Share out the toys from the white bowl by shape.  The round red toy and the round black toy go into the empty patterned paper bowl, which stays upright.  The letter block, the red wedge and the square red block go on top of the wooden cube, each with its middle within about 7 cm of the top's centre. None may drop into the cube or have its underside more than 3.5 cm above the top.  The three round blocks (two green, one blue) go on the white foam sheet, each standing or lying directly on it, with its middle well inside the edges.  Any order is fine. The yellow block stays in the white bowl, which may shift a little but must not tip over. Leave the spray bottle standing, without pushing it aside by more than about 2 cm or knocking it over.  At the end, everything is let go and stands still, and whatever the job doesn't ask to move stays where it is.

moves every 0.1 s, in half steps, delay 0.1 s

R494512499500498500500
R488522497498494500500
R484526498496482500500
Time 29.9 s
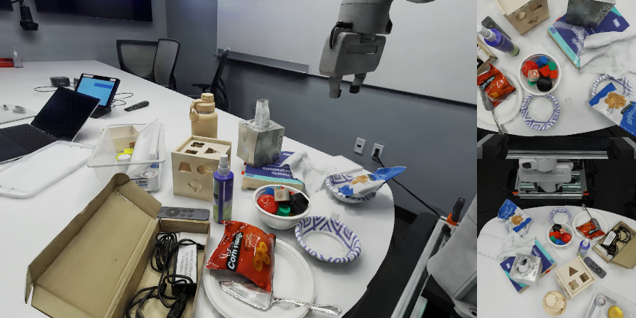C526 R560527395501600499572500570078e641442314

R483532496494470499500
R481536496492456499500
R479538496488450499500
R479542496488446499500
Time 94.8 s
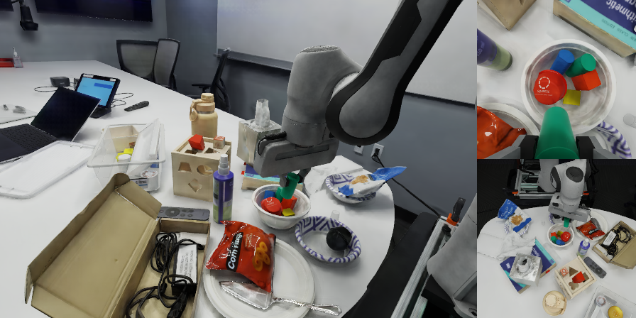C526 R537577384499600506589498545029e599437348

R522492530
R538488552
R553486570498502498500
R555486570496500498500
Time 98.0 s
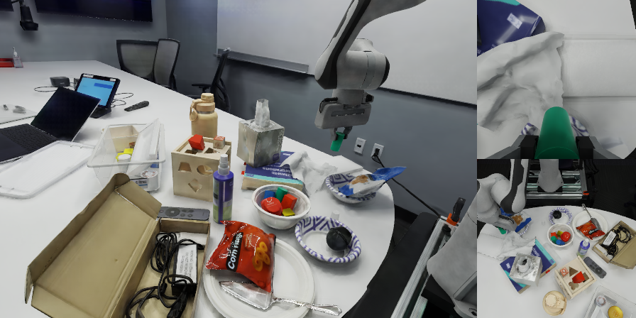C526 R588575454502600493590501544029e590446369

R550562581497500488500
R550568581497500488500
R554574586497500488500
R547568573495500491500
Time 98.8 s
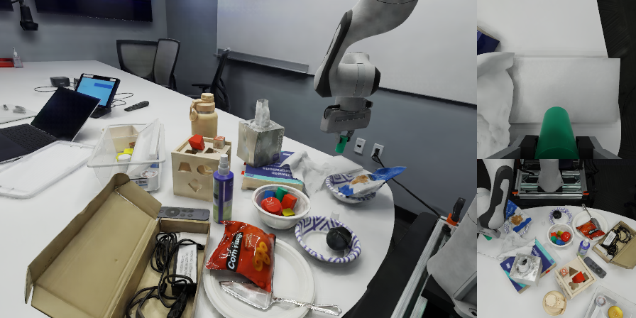C526 R601585474506599491589499545029e585460387

R544574565495500493500
R539572556495500493500
R534568548495500495500
R531562543497500494500
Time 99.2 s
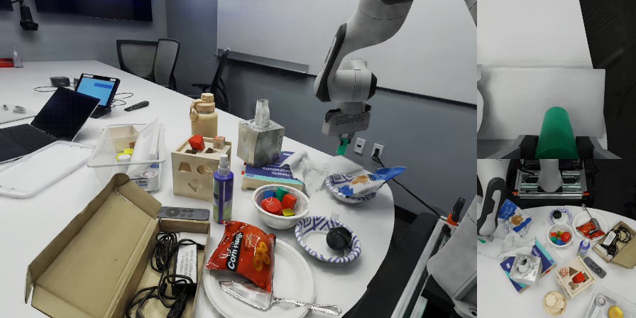C526 R605589480507599490589498545029e585466393

R529558537
R526554531
R525552525
R523550523
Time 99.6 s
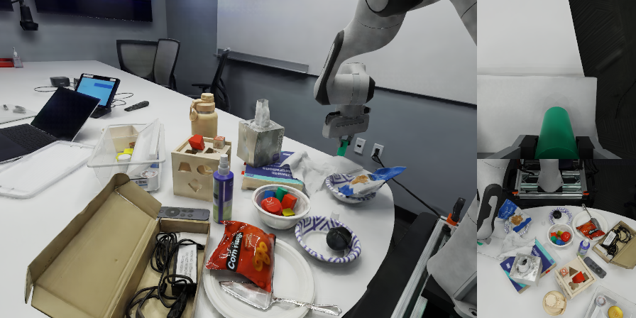C526 R607592484508599490589497545029e585470397

R525550523
R525550523
R522548520
R520546516
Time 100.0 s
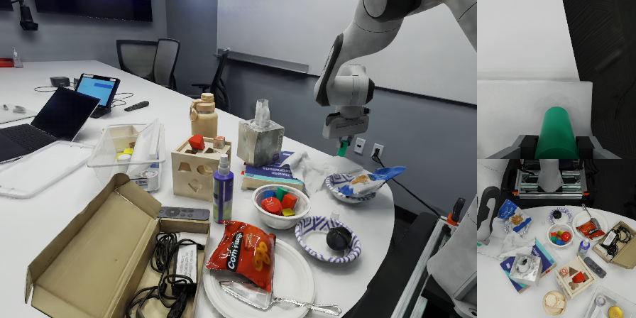C526 R609594487508599491589497545029e586472399

R518544512
R515542508
R515540506
R515538506
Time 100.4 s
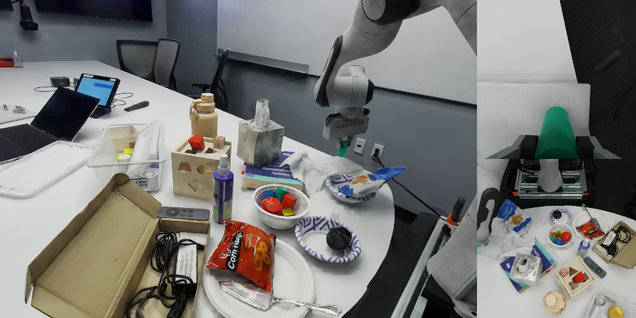C526 R609595487508599490589497545029e586473400

R515536506
R513526507
R507514505
R500502504
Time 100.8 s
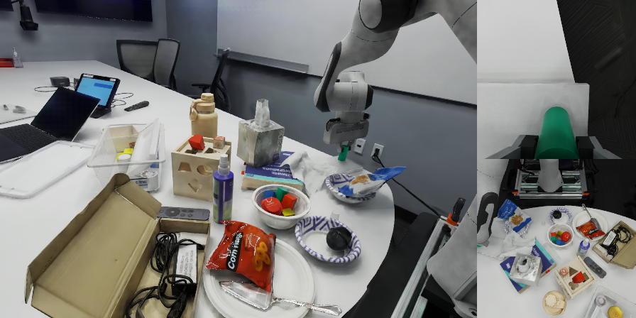C526 R611600488509599489589497545029e586476402

R496494502
R498494498
R498496496
R500496496
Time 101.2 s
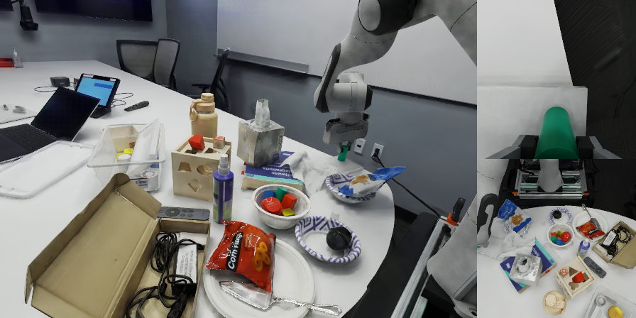C526 R611600489510599489589496545029e586477403

R500496496
R500496496
R500496496
R500496496
R500496496
R500496496500502500515
R500496496500502500515
R500496496500502500512
R500496496
R500496496
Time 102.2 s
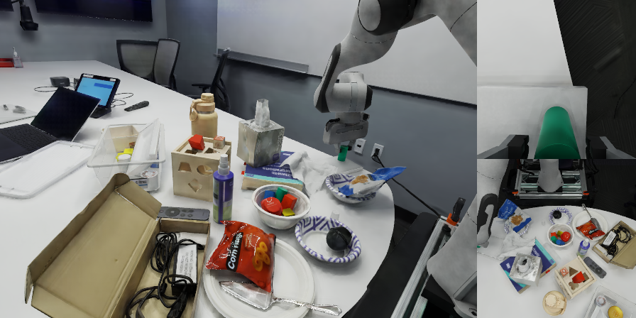C526 R611600489510599489589496545044e586477403

R500496496
R500496496
R500498496
R500498496
hold
